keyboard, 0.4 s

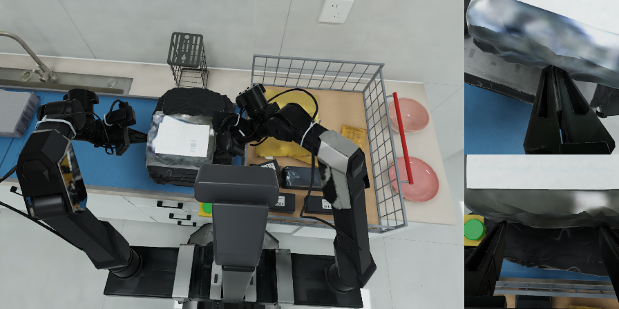R -39 693 345, -73 68 4, 6 1 100, 68. L -245 683 356, 70 68 21, 28 1 -96, 0. Camera 936, 0 91 41, 100 0 0

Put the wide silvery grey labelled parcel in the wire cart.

R> d7 f1 s3 x1 L> d8 f1 s2
